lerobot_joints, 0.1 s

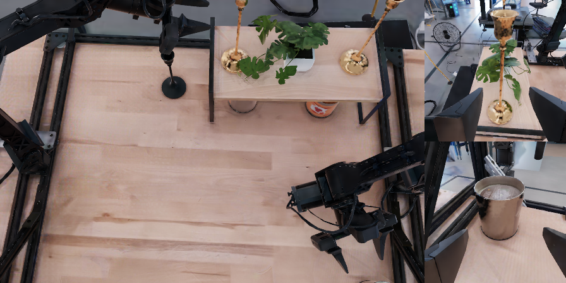R joints 16 95 34 -42 -67 -104, -201 -326 75, -85 -35 -38, -38 92 -1, 79. L joints 40 92 88 -24 30 16, 230 44 331, 10 -91 -41, -99 -11 0, 49. Camera -263 0 999, 33 2 -94, 5 -100 0
{"right_j1.pos": 16.2, "right_j2.pos": 94.9, "right_j3.pos": 34.3, "right_j4.pos": -42.4, "right_j5.pos": -67.3, "right_j6.pos": -104.0, "right_grip.pos": 99, "left_j1.pos": 40.1, "left_j2.pos": 92.3, "left_j3.pos": 87.7, "left_j4.pos": -24.1, "left_j5.pos": 29.9, "left_j6.pos": 16.1, "left_grip.pos": 62}

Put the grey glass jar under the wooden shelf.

{"right_j1.pos": 20.1, "right_j2.pos": 101.1, "right_j3.pos": 38.8, "right_j4.pos": -45.7, "right_j5.pos": -67.9, "right_j6.pos": -109.5, "right_grip.pos": 100, "left_j1.pos": 40.4, "left_j2.pos": 92.0, "left_j3.pos": 87.9, "left_j4.pos": -24.8, "left_j5.pos": 30.1, "left_j6.pos": 16.7, "left_grip.pos": 62}
